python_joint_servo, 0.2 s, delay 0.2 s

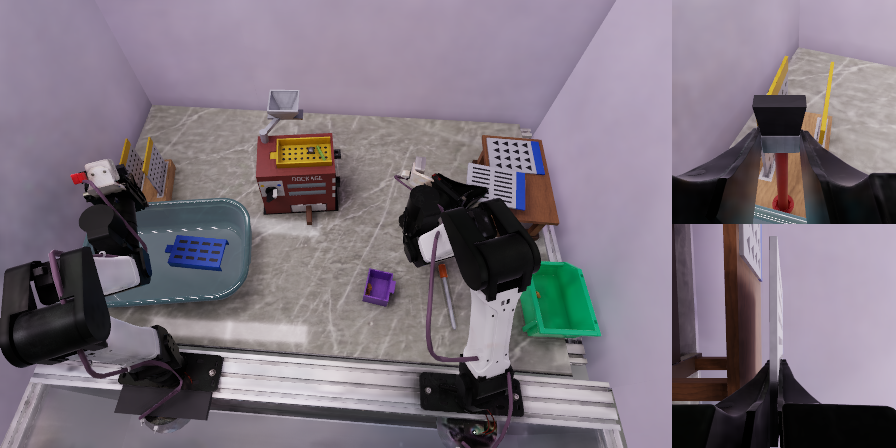R joints 20 119 45 74 67 -90, 415 -330 135, 69 -73 0, 0 0 100, 4. L joints 24 84 19 69 1 0, 362 461 168, 92 39 7, 39 -92 0, 25. Camera -104 -37 849, 49 3 -87, 7 -100 1
right.servo_j([0.348, 2.077, 0.787, 1.286, 1.178, -1.579])
right.gripper.move(0.004)
left.servo_j([0.418, 1.467, 0.325, 1.201, 0.015, 0.002])
left.gripper.move(0.025)

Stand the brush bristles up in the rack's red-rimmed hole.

right.gripper.move(0.000)
left.servo_j([0.418, 1.470, 0.320, 1.183, 0.016, 0.009])
left.gripper.move(0.000)
